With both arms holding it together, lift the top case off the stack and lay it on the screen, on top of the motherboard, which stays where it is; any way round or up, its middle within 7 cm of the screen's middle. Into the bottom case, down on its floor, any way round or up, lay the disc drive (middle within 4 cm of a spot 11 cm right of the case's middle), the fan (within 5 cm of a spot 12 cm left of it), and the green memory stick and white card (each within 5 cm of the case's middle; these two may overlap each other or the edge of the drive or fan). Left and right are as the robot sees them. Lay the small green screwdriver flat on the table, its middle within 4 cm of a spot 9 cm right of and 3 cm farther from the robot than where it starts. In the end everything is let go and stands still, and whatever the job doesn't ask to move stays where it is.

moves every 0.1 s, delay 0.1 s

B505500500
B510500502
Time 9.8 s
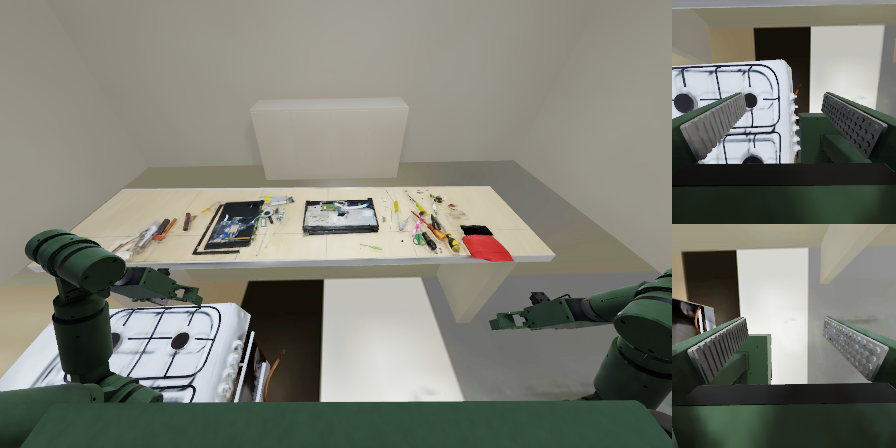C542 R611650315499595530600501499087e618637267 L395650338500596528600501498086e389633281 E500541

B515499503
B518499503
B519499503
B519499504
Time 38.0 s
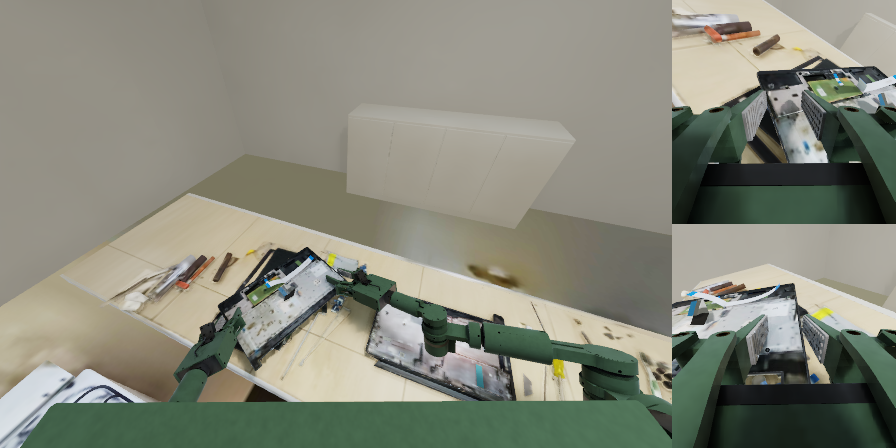C541 R490664370430538560569515571044e620620286 L415662333480556581590478538043e428622187 E500541

R459497513501492500500 L481500499500492499500e494508506
R461497512500492500500 L482500500501492500500e486513507
R464497511500492501500 L484499501501493501500
R467499508500493501500 L487501501500494500500
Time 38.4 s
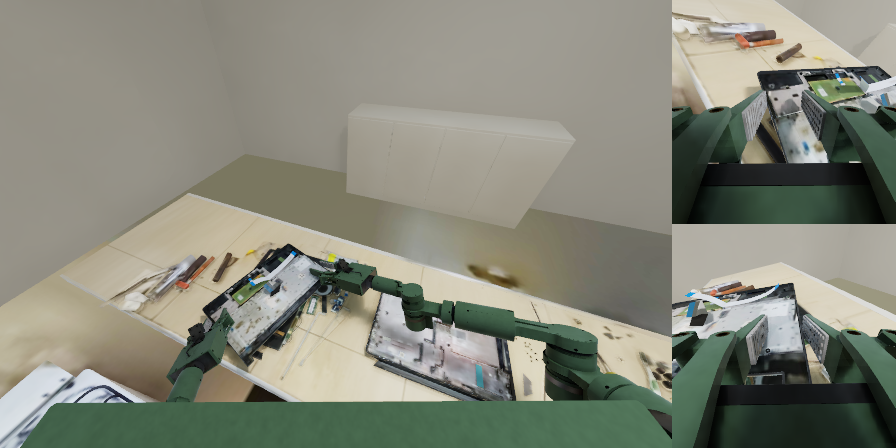C541 R475664378424538552561515578044e606617293 L406662332469555577584478550043e427624190 E500541

R470501506500494500500 L488504501500495499500e492509507
R478505502501496500500 L493510501501497499500e483512505
R486508499 L498515502501499500500
R491510496 L501516502
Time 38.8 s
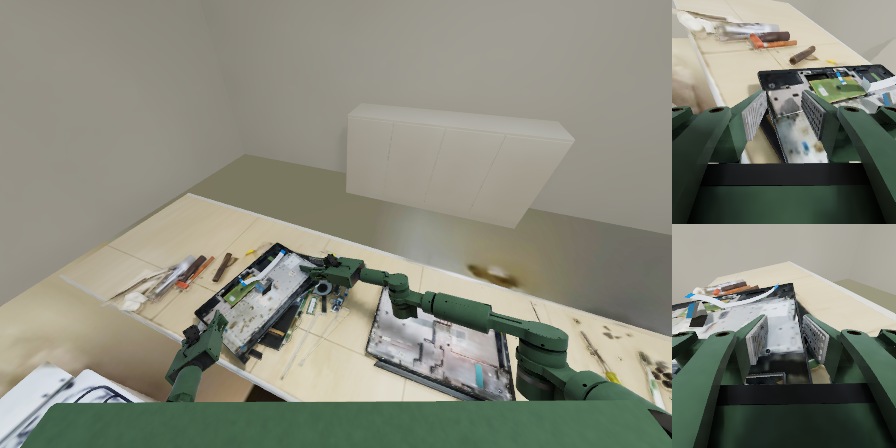C541 R467666382421538548556514582044e594616294 L400666332463556575580479556043e424626191 E500541

R494509495 L503515502
R495506495 L503511502e488506502
R495503495 L503507502e488507503
R495501495 L503503502
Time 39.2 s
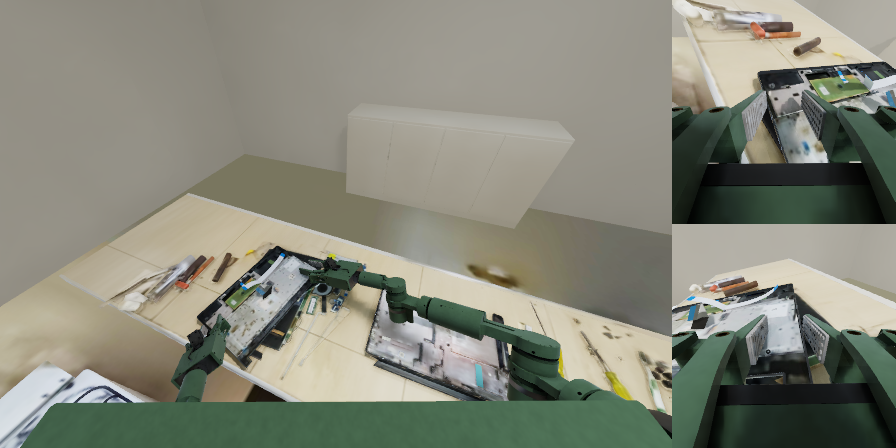C541 R466670382421538548556514581044e591618291 L400672332463556574580479556043e421628192 E500541

R495499495 L503500502
R495498495 L503499502
R495498495 L503500502
R495498495 L503500502
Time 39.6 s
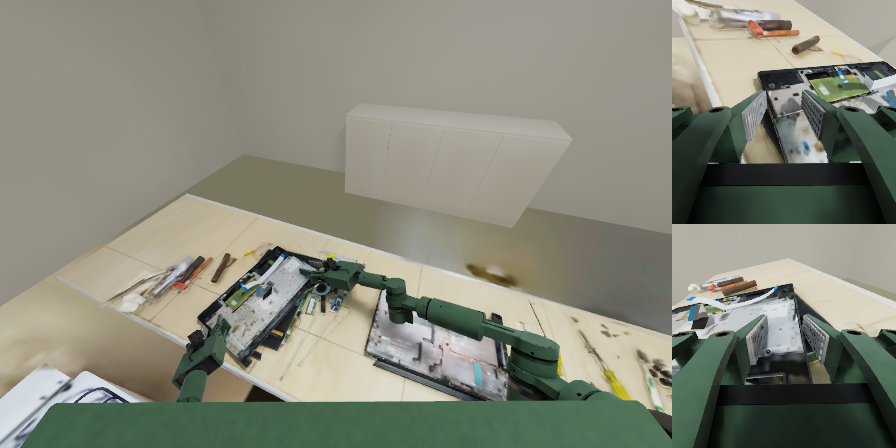C541 R466670382421538548556514581044e590619291 L400672332463556574580479556043e420628192 E500541

R495498495 L503499502
R495499496 L503499502
R495499496 L503499502
R495498495 L503499502
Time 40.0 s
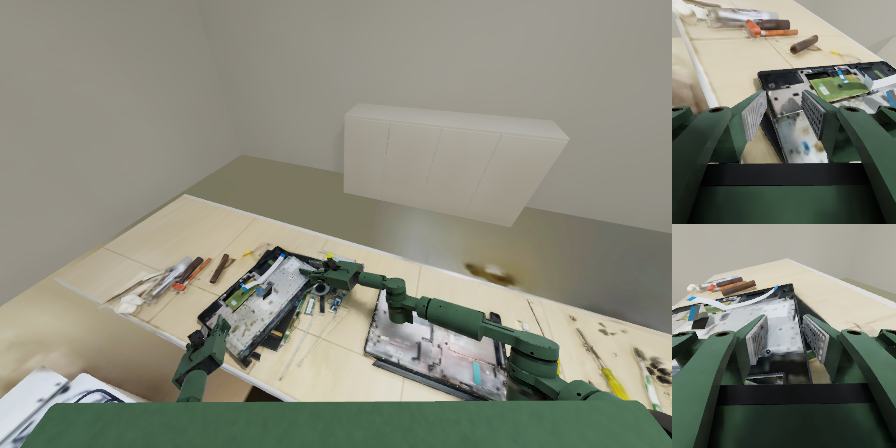C541 R466670382421538548556514582044e590619291 L400672332463556574580479556043e420628192 E500541

R495498495 L503500502 B501500506
R495498495 L504500502 B501500506
R496498495 L504499501 B501500507
R496498495 L503499502 B501500508
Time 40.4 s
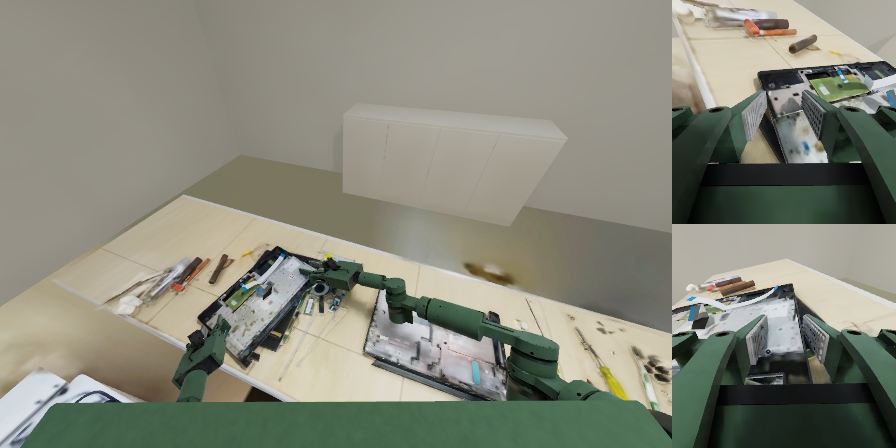C541 R466670382421538548556514582044e590619291 L400672332463556574580479556044e420628192 E500541

R495499495 L503500502 B501500508
R495499496 L503499502 B501500509
R495498496 L503499502 B501500509
R495498495 L503499502 B501500508
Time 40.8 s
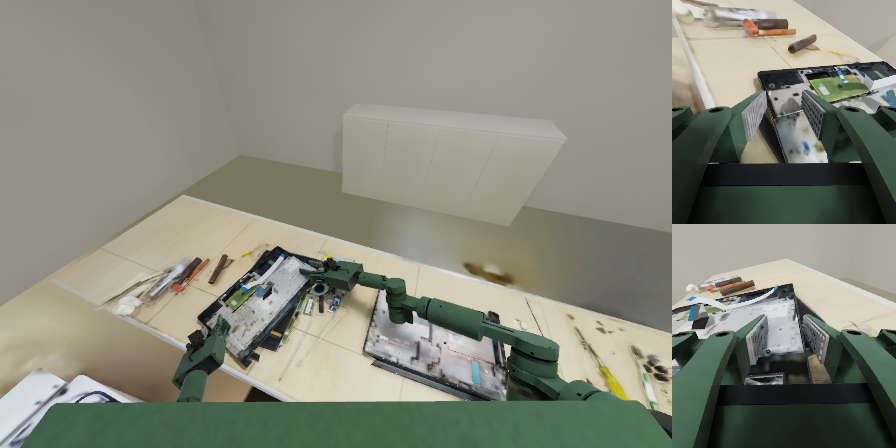C541 R466670382421538548556514582044e590619291 L400672332463556574580479556044e420628192 E500541

R495498495 L503500502 B501500508
R498499498 L500500499 B501500507
R502499500 L497499496 B501500506
R502497502500498501522 L497498496500500499523
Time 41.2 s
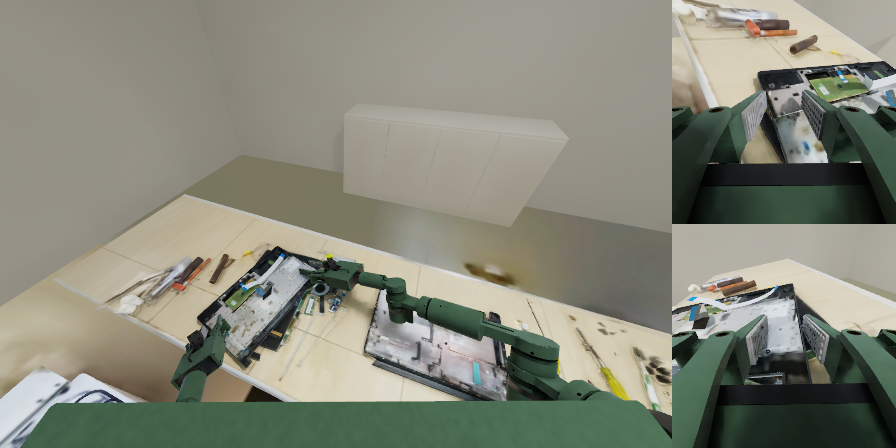C541 R466670382420538547555514582044e590618292 L399672331463555575580479555043e420628191 E500541

R502497503500499500523 L497498496500500499523
R503489504500500499536 L497489497500500500537
R502480502500500500523 L498481497500500500523
R501487501500500500515 L500488499500500500515
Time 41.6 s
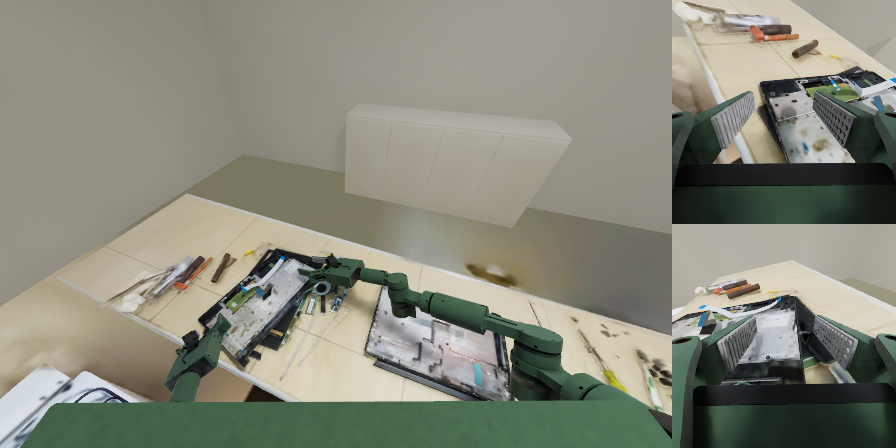C541 R466666382419537546554515583075e592616294 L399668330464556575581478555075e419627190 E500541

R500497501500500500505 L500497500
hold
hold
hold
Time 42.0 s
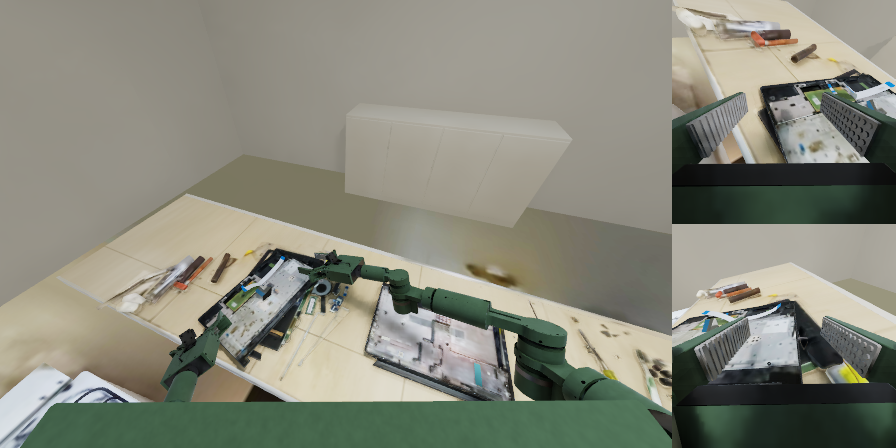C541 R466664383419537546554515583084e595615296 L399666330464556575581478555084e420627190 E500541

hold
R505500499500501500500 L497499504
R509500498499503500500 L495498508499501499500
R520500496497507500500 L490494518498502497500
R529499494496510500500 L485490526498502496500
R540499492494514500500 L482486534496500494500
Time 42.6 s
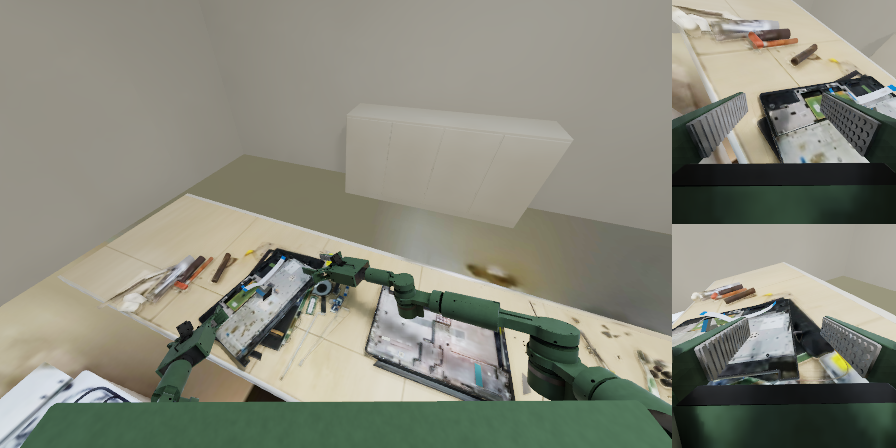C541 R473663382423539551561518578084e602614296 L395665335467559574581477554084e420631198 E500541

R548498490493517500500 L480484538493498492500
R552498488493518500500 L484483537492493489500
R553498488492519500500 L487484533491489487500e509506597
R553499487492518500500e525509484 L493487526491485487500e505495591
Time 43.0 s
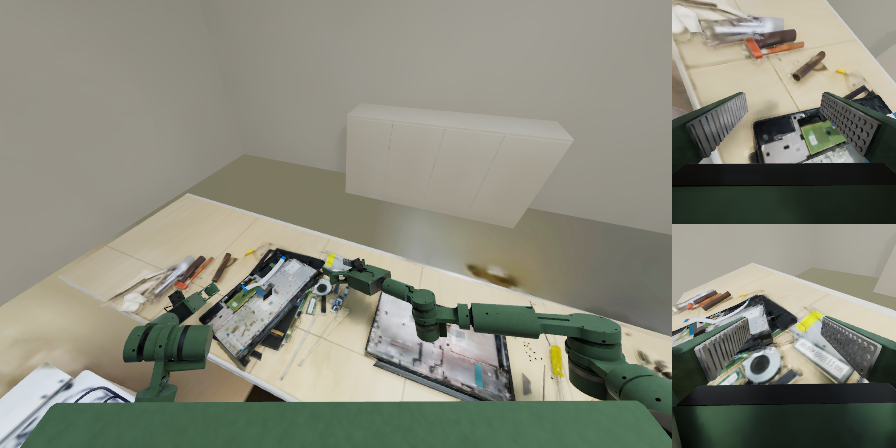C541 R494662378439545565579524557084e618612295 L388661348472572563574474563084e425638230 E500541

R553499486492517500500e522512481 L496488520490482487500
R555500485491517500500 L501492513488480485500
R555499485490516499500 L504493511488478485500e500472569
R555500485490516499500 L505494510487477484500e490470565
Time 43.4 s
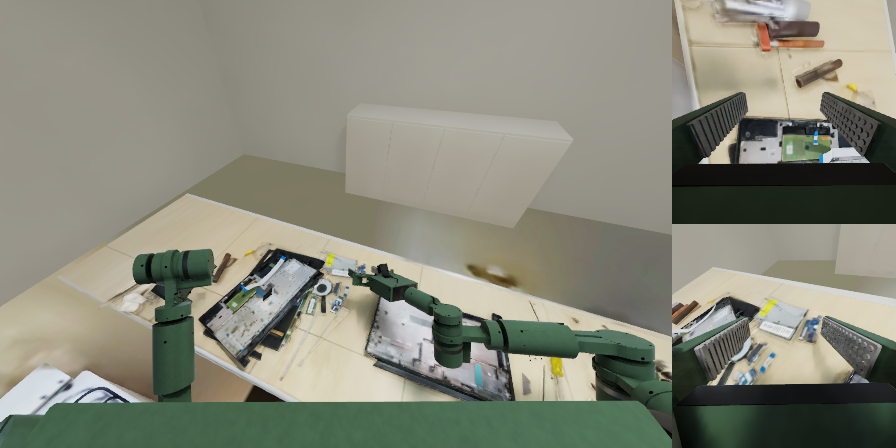C541 R518662372458555573591529530084e628614289 L387659354474588540547475585084e429630265 E500541

R554500485490515499500e517504485 L502494510486477484500
R555501484490514499500e518503485 L503494510487477485500
R556501483490513499500 L503494509487478486500
R557502483489512499500 L503495506489482488500e481470536
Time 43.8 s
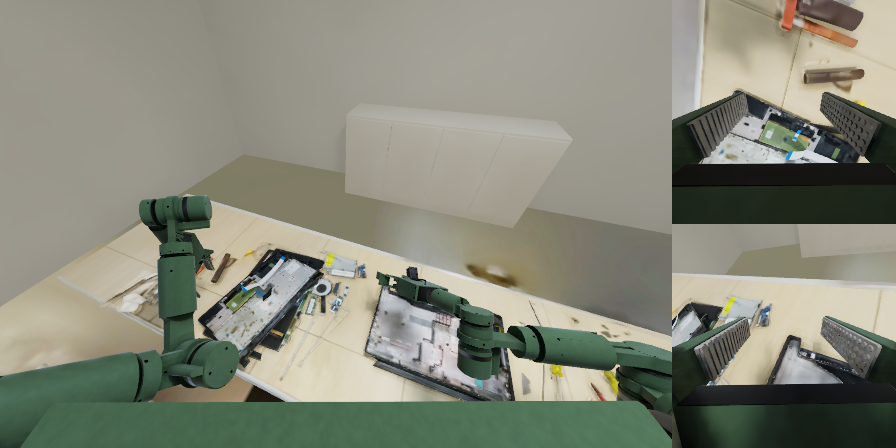C541 R542662365476566571595530504084e636614284 L388658357487598513509488599084e425616289 E500541

R557502483488512499500 L502495506492486490500e481477526
R557502483488511499500 L500498504495491493500
R557502482488510499500e524493483 L500498503497494496500
R559503482488509499500e524493481 L500499501498497499500
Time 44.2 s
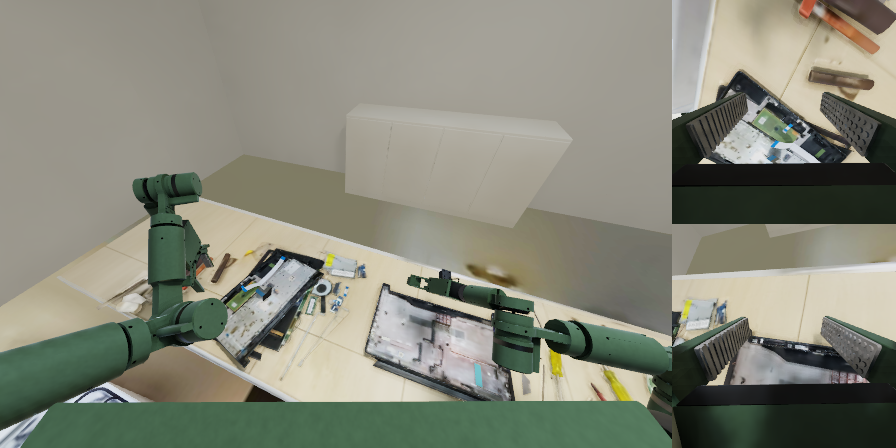C541 R567663358489579560595527483084e647609279 L389657359499600501490499599084e419606299 E500541

R557504481487508499500
R558504481487507499500
R558503481487507499500
R559504480486506499500
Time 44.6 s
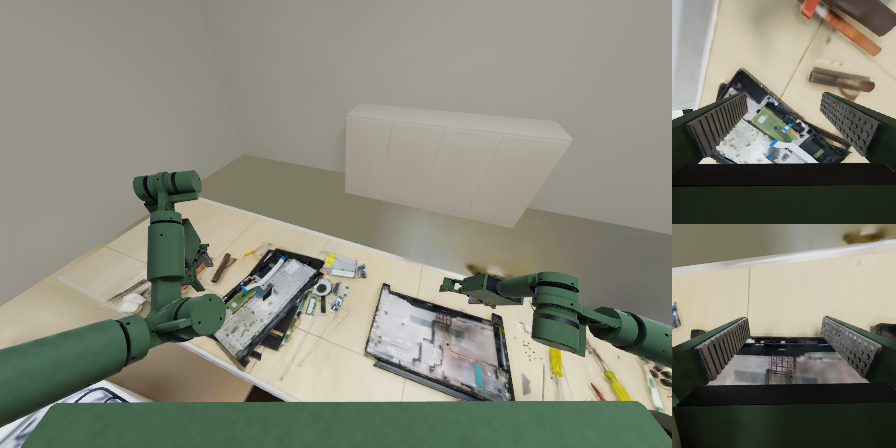C541 R592665349496590544592520467084e658604271 L389657359499600500488500599084e419605300 E500541

R558504480486505499500
R559505479486505499500e516489481
R558505479486504500500e512492482
R555506479486503500500
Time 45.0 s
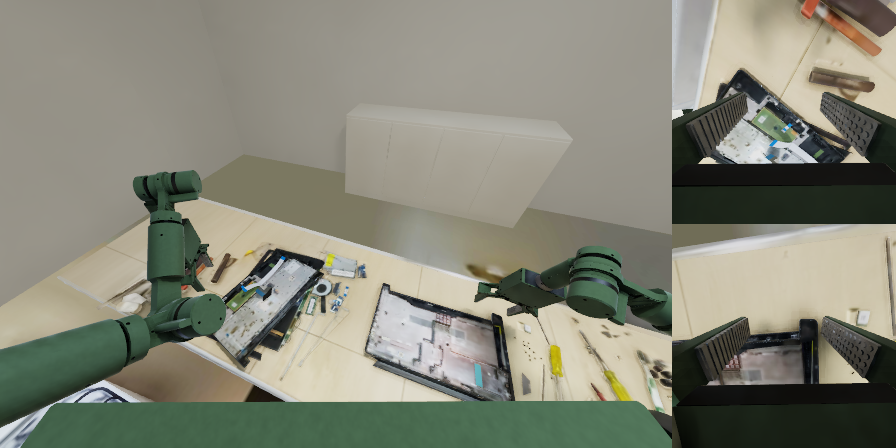C541 R617668340500597523590510458084e666597264 L389657359499600500488500599084e419605300 E500541

R554505480486504500500
R545504484489504500500
R536503487492502500500
R523502491494501500500
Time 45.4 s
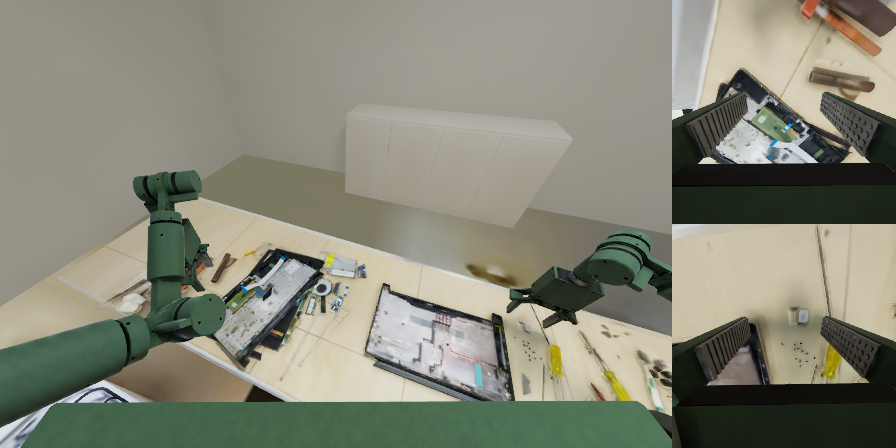C541 R638670332501600505588502453084e669593260 L389657359499600500488500599084e419605300 E500541

R514501495496501500500
R506500498
hold
hold
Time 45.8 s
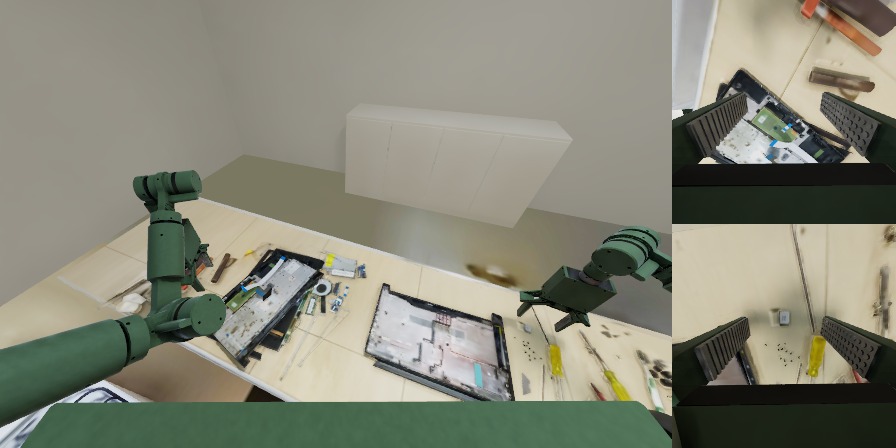C541 R643670330501600500588499452084e670592260 L389657359499600500488500599084e419605300 E500541

hold
R498505498500500500460
R496510496500500500460
R497516496500500500460
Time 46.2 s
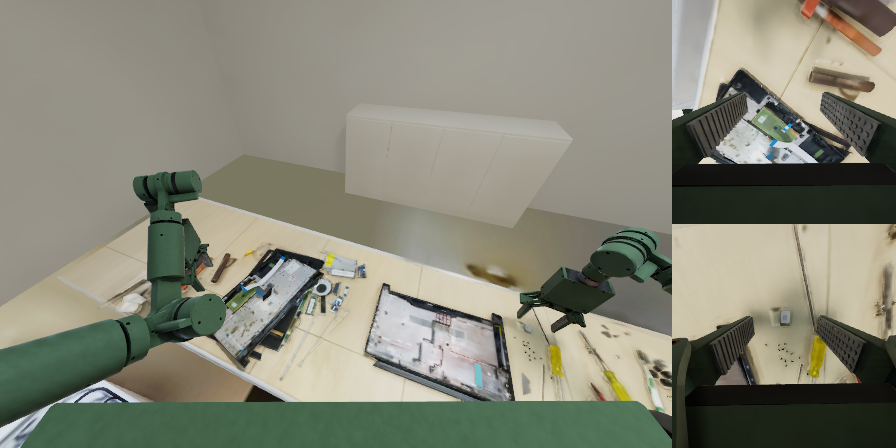C541 R643672329501600500588499452066e670592260 L389657359499600500488500599084e419605300 E500541

R499520497500500500467
R500515498499500500487
R500509499
R499506500
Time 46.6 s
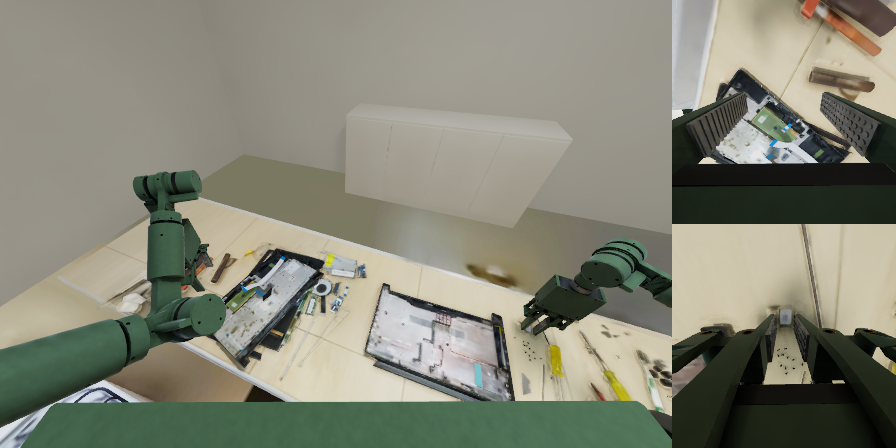C541 R642678328501600499588499452022e669593259 L389657359499600500488500599084e419605300 E500541

R500504500
R500502500
hold
hold
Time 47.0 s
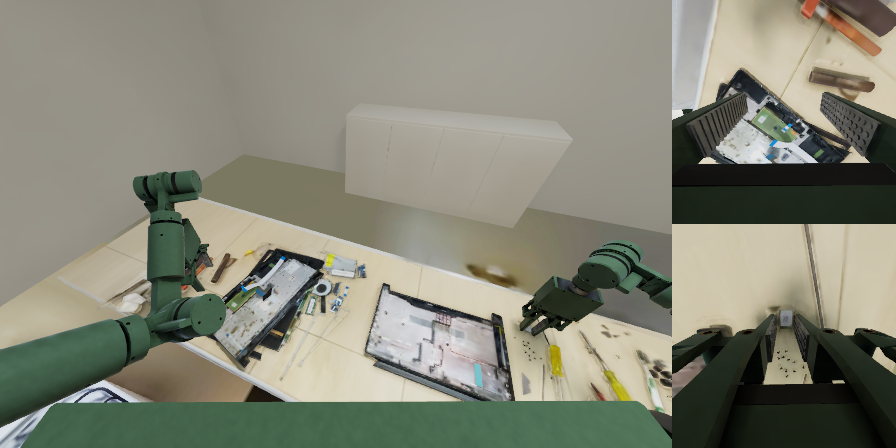C541 R642679328501600499588499452022e669594259 L389657359499600500488500599084e419605300 E500541

hold
R500501500500500500489
R500501500500500500489
R500499500500500500491
R500500500
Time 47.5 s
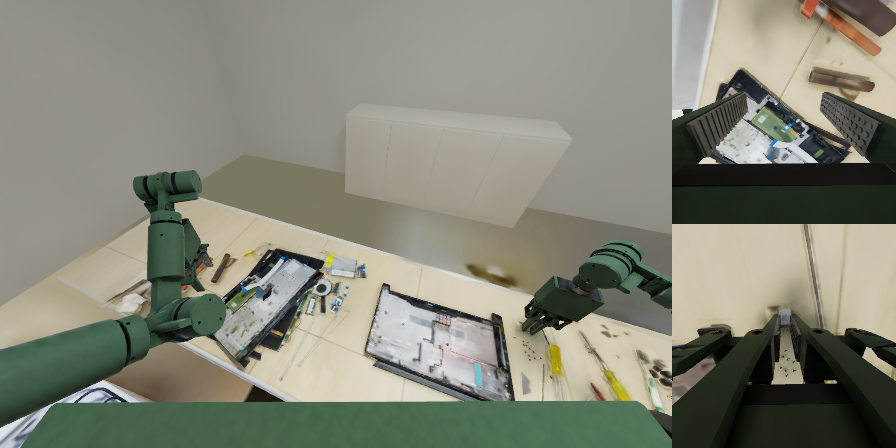C541 R642679328501600500588499452012e669594259 L389657359499600500488500599084e419605300 E500541

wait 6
R500501500500500500511
R500501500500500500511
R500501499500500500510
R500501499500500500506
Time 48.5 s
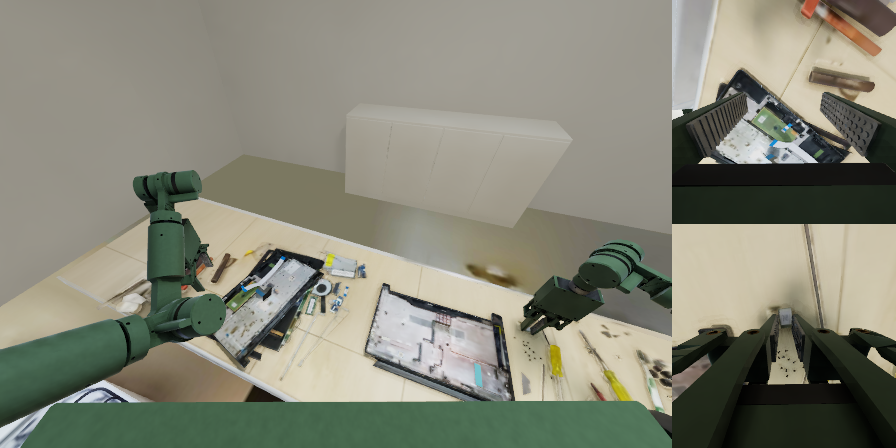C541 R642679328501600500588499452018e669594259 L389657359499600500488500599084e419605300 E500541

hold
hold
hold
hold
R501501500500500500490
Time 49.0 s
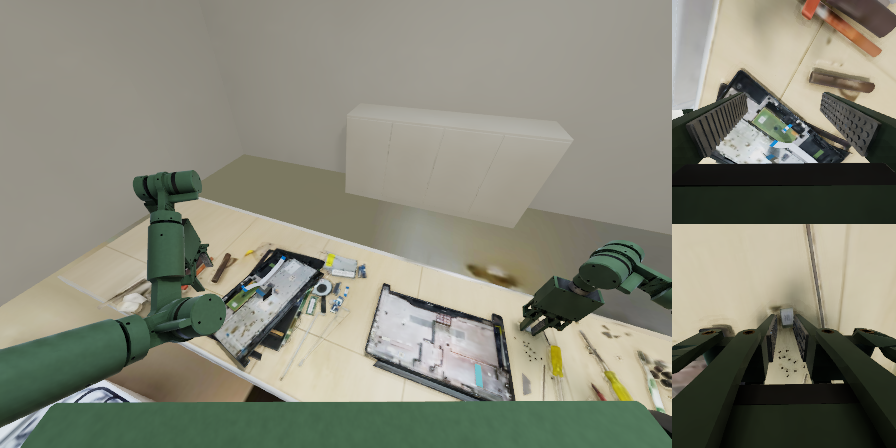C541 R642679328501600500588499452021e669594259 L389657359499600500488500599084e419605300 E500541

R501501500500500500490
R500499499500500500492
hold
R500498500
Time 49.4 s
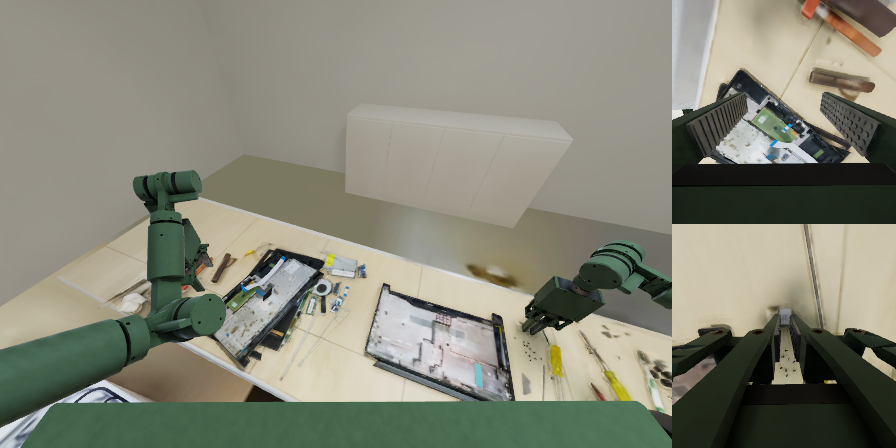C541 R642679328501600500588499452011e669594259 L389657359499600500488500599084e419605300 E500541

hold
hold
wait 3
R500494500
R500488500
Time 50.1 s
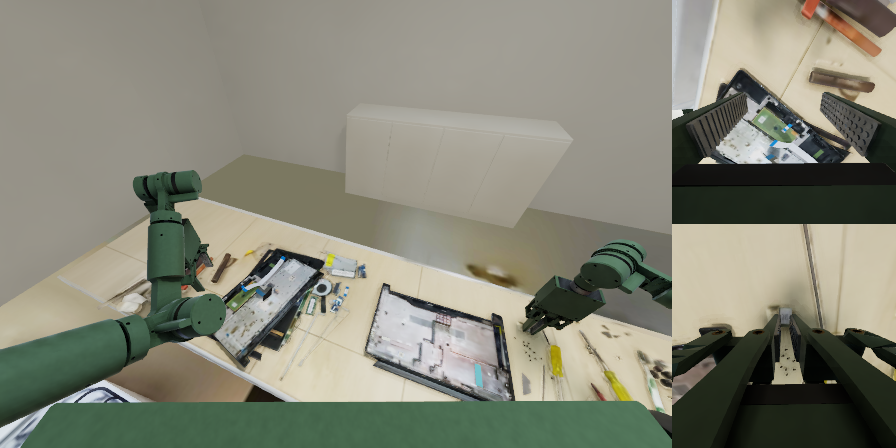C541 R642678328501600500588499452011e670593259 L389657359499600500488500599084e419605300 E500541

R495481500
R491475500
R483483500
R475492500
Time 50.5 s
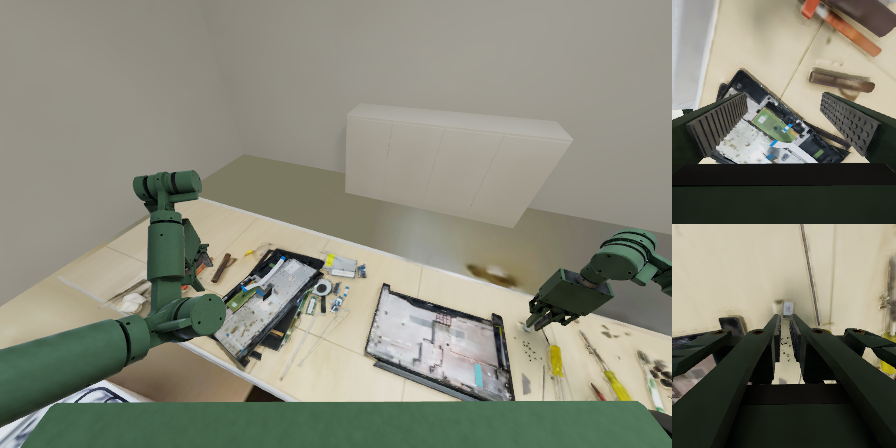C541 R639670328501600499588499452011e670592260 L389657359499600500488500599084e419605300 E500541

R478497499
R483500500
R491500500
R497500500
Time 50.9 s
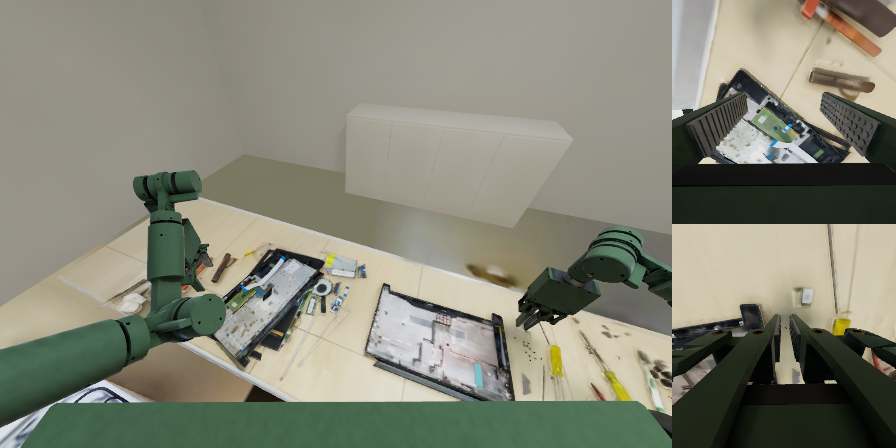C541 R631668327501600500588499452011e668593263 L389657359499600500488500599084e419605300 E500541

hold
hold
R500500500500500500516
R500500500500500500516
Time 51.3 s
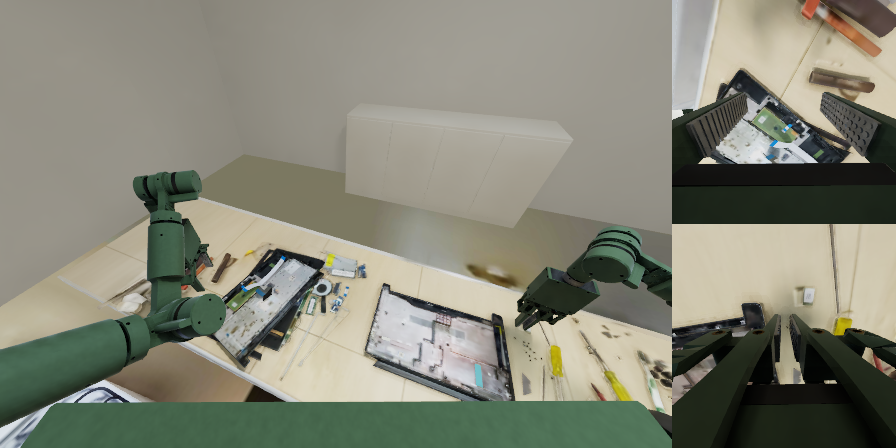C541 R631668327501600500588499452013e668594264 L389657359499600500488500599084e419605300 E500541

R500500500500500500512
hold
hold
hold
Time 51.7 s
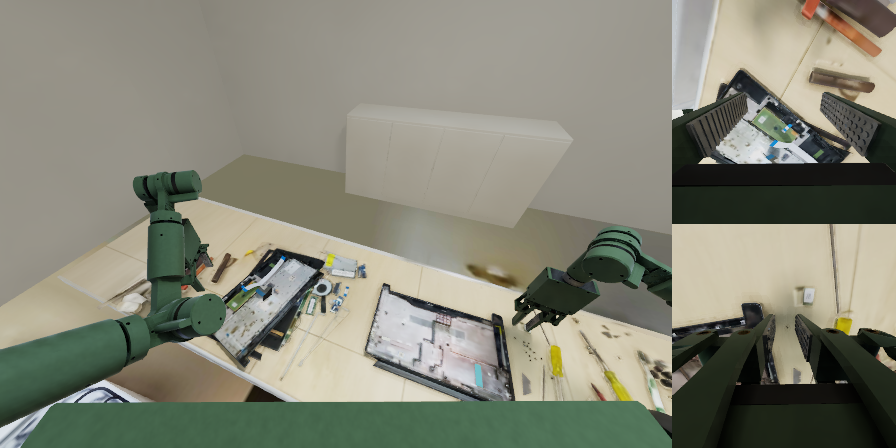C541 R631668327501600500588499452025e668594264 L389657359499600500488500599084e419605300 E500541

hold
R505502500500500500540
R510503501500500500540
R519504501500500500540
R526505502500500500530
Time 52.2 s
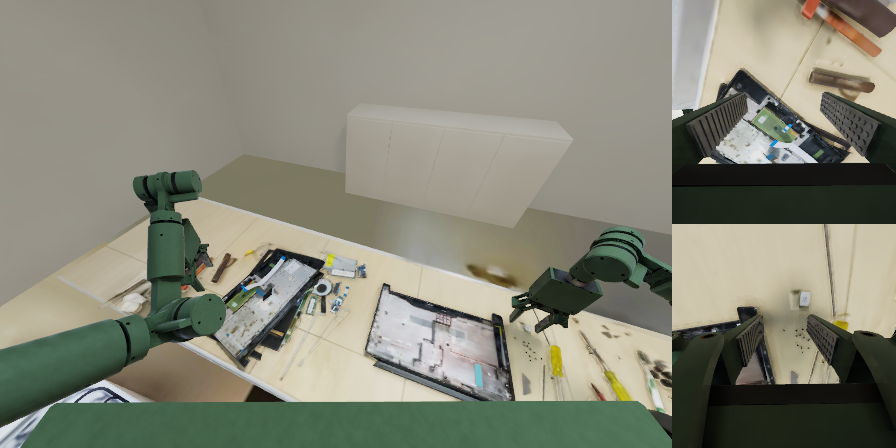C541 R634669328501600500588499452061e668593262 L389657359499600500488500599084e419605300 E500541

R522504501500500500518
R514503500500500500510
R507502500
hold
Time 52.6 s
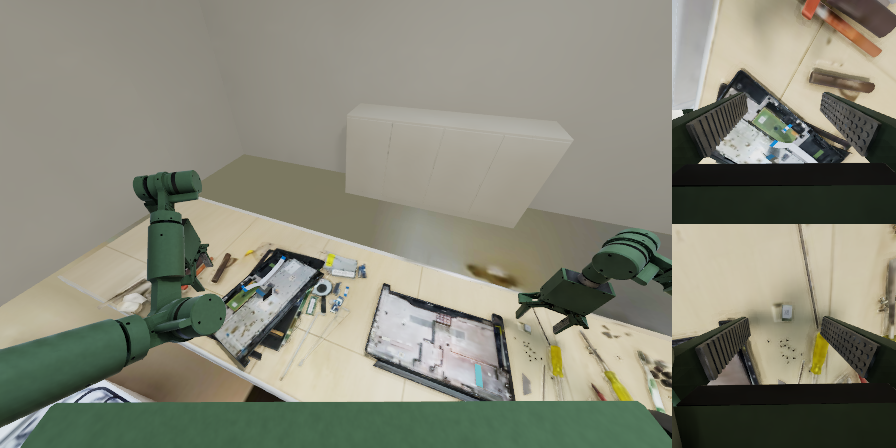C541 R642671328500600500588499452083e670592259 L389657359499600500488500599084e419605300 E500541

hold
hold
R502504503500501500460
R504508506500503500460
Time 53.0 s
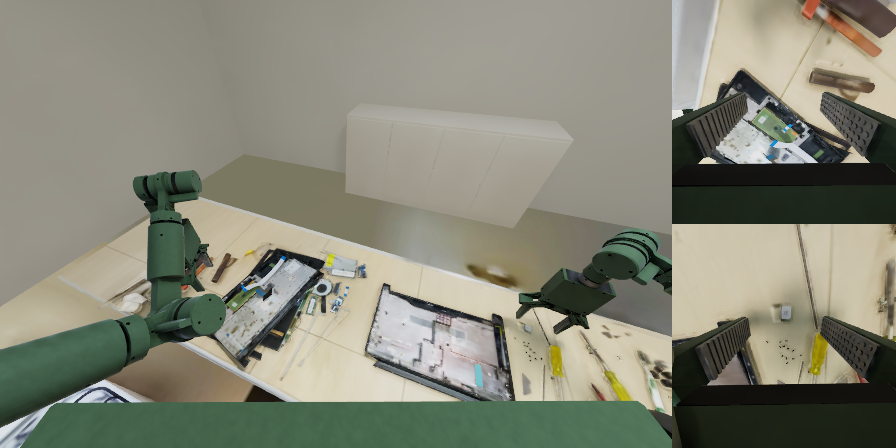C541 R642671328500600500588499452079e670592260 L389657359499600500488500599084e419605300 E500541

R503514504500502500460
R501518502499502500468
R501515501499501500487
R500510500
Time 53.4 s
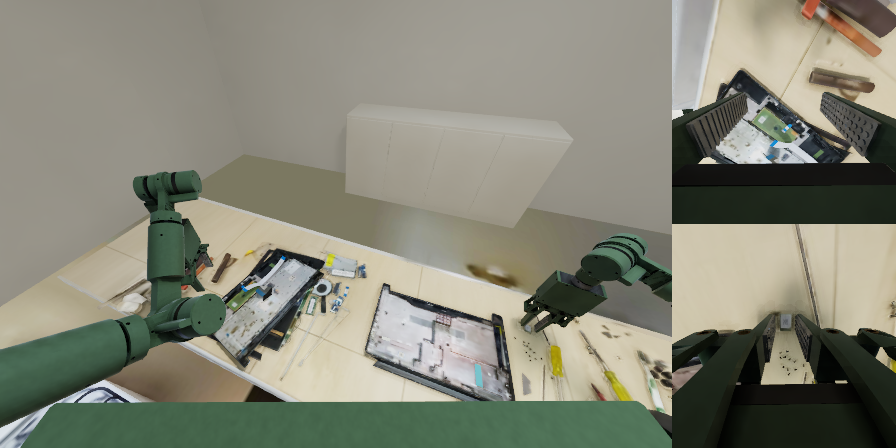C541 R643677330500600499586499449024e669593260 L389657359499600500488500599084e419605300 E500541

R500507499
R500505500
R500503500
hold
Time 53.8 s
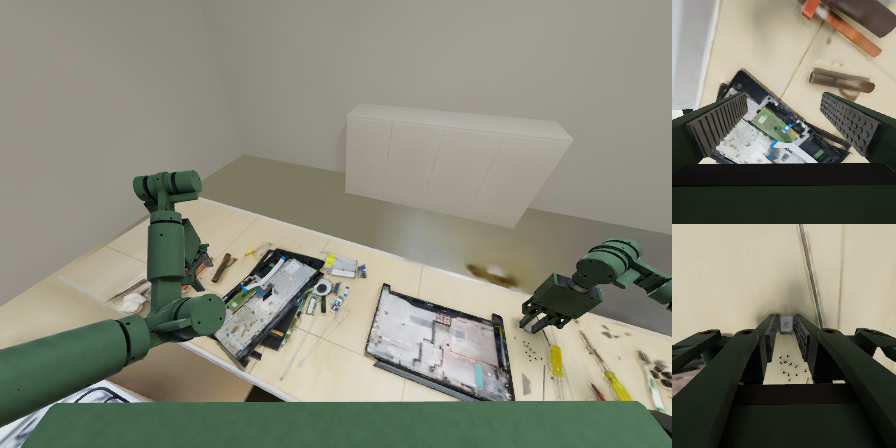C541 R643679330500600499586499449022e669594260 L389657359499600500488500599084e419605300 E500541

hold
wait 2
R500501500500500500488
R500501500500500500488
R500499500500500500492
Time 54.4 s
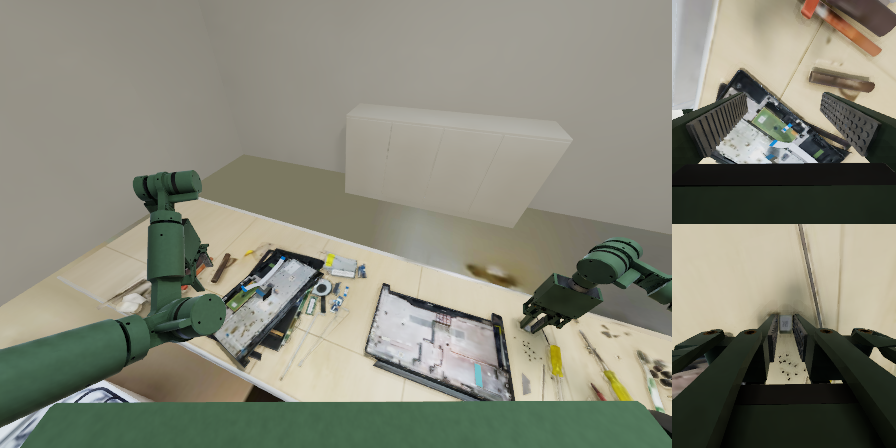C541 R643679330500600499586499449017e669594260 L389657359499600500488500599084e419605300 E500541

R500498499
hold
hold
R500500500500500500506
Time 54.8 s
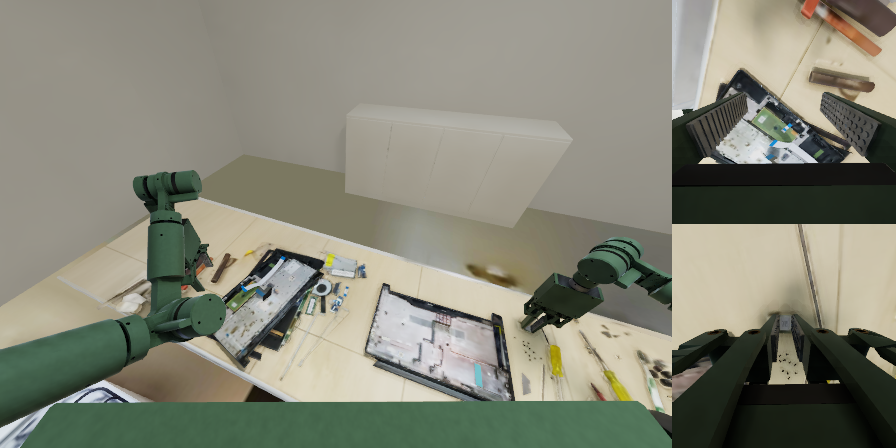C541 R643678330500600499586499449015e669594260 L389657359499600500488500599084e419605300 E500541

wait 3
R500494500
R500488500
R497482500
R493477500
R484483499
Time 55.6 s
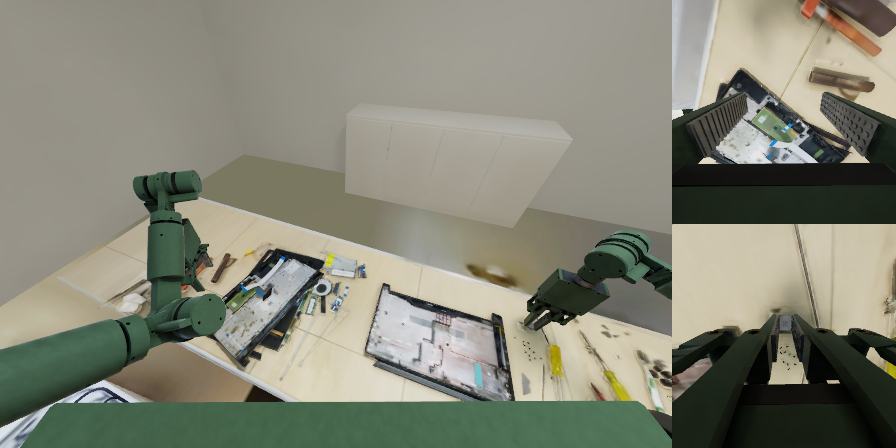C541 R642672330500600499586499449015e669593261 L389656359499600500488500599084e419605300 E500541

R476491498
R466497496
R458500495
R447501494
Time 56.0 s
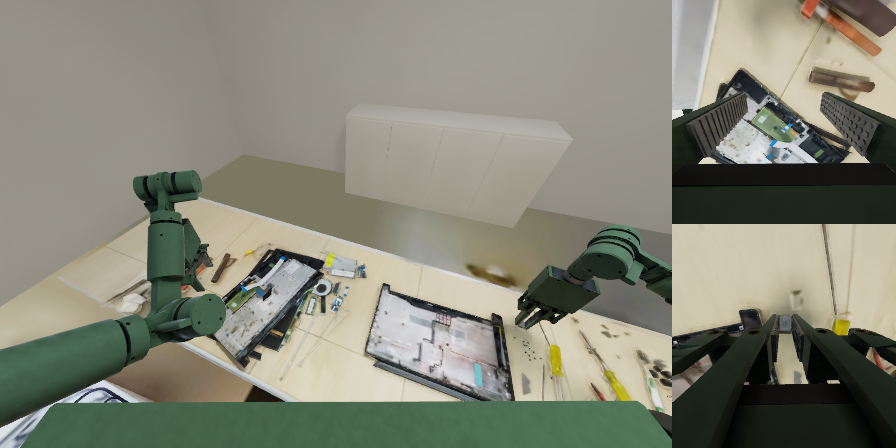C541 R630669328500600499586499449015e666595265 L389656359499600500488500599084e419605300 E500541

R438500493e474523525
R435500492e469525528
R434501492
R437501493
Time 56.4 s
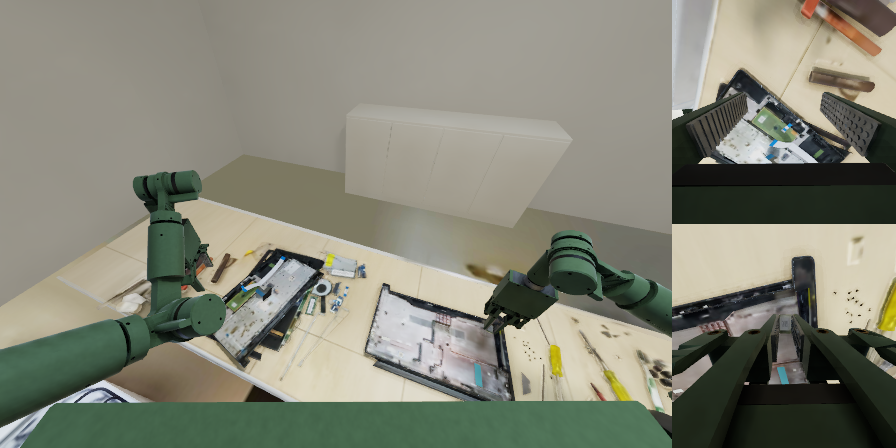C541 R604669325501600499586499448015e656602275 L389656359499600500488500599084e419605300 E500541

R438500493
R448500494
R458500495e466513517
R472504497e475513509
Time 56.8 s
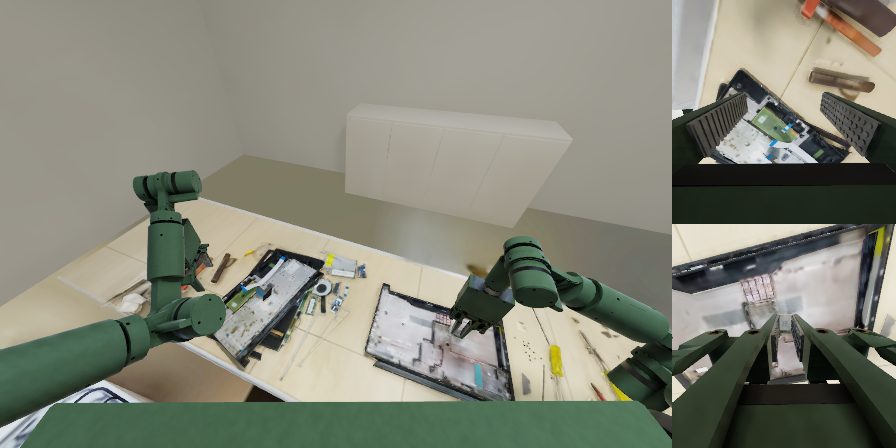C541 R581669322501600499586499449015e642607286 L389656359499600500488500599084e419605300 E500541

R480508497
R491514498
R497519499
R500515499
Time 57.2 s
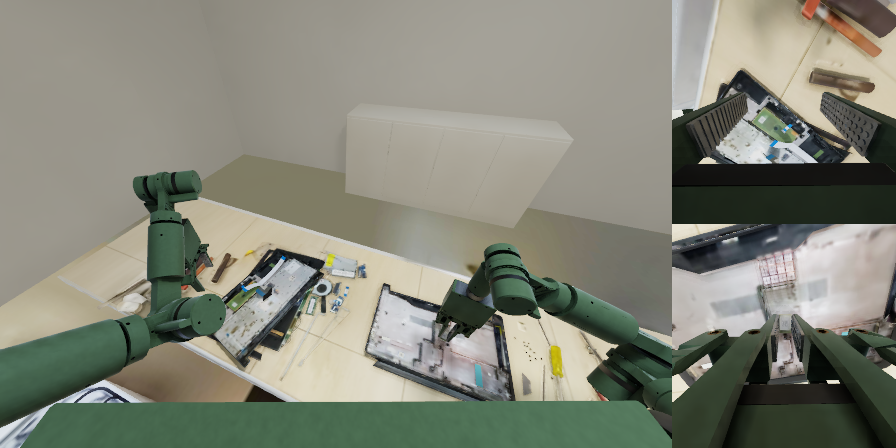C541 R574673321500600500586500449015e636611287 L389656359499600500488500599084e419605300 E500541

R501510499
R501505500
hold
R500501500500500500514
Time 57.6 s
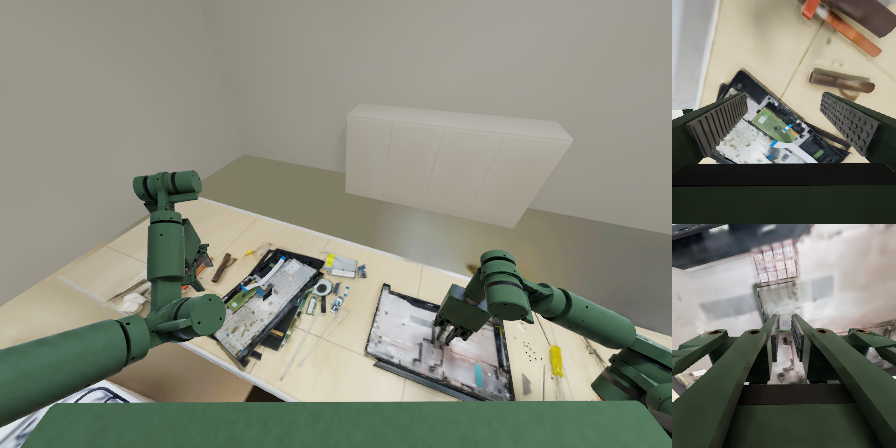C541 R574677321500600499586499449015e636612286 L389656359499600500488500599084e419605300 E500541

R500501500500500500513
R500500500500500500510
hold
hold
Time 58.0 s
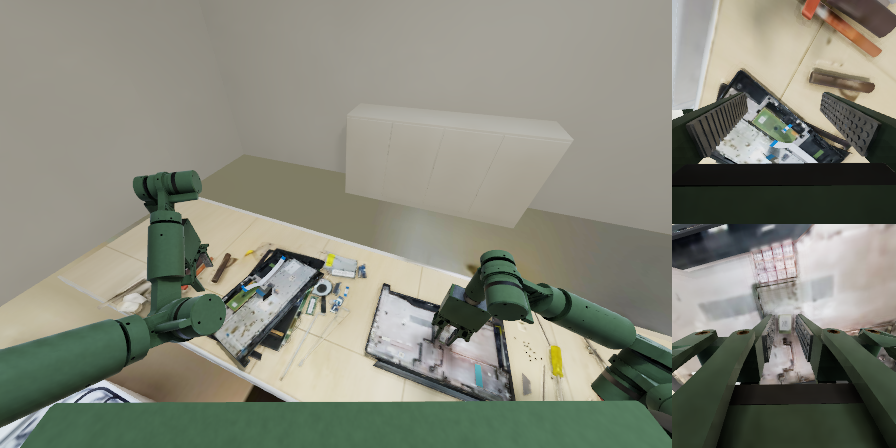C541 R574677321500600499586499449026e636612286 L389656359499600500488500599084e419605300 E500541

hold
R500494500
R499487500
R495479499501498502540
R492472498502496503540
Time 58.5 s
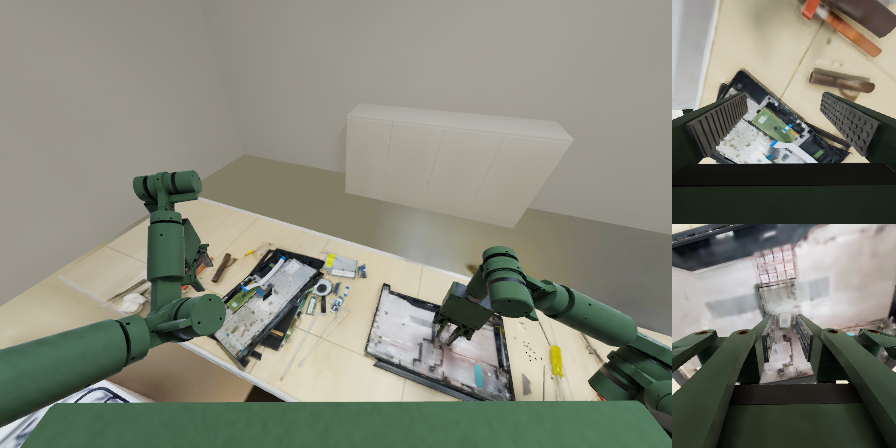C541 R574673321500600499586500450031e636612287 L389656359499600500488500599084e419605300 E500541

R487475497503493506540
R481480496504490508529
R475478493506487511518
R469474491507484514509
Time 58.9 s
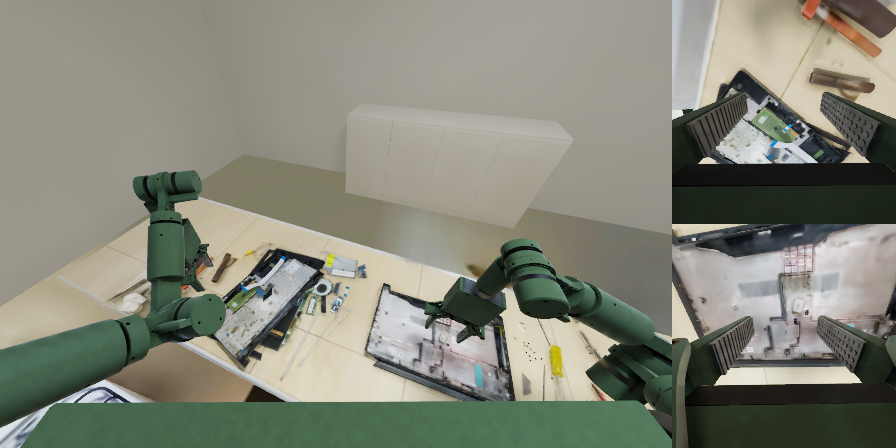C541 R567662319489599504592512462079e637610288 L389656359499600500488500599084e419605300 E500541

R467472490507482515500e503508491
R465471490507482515500e501509491
R470475491506485513500
R476479492505488511500
